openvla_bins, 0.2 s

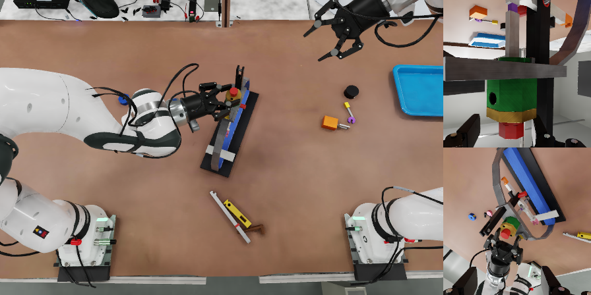R 245 -268 704, -66 36 66, 55 83 9, 70. L 38 -176 873, 90 -34 26, -42 -84 34, 59. Camera 1046, 0 -36 -93

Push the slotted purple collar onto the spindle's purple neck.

136 130 137 128 131 124 158 121 130 125 128 128 127 175
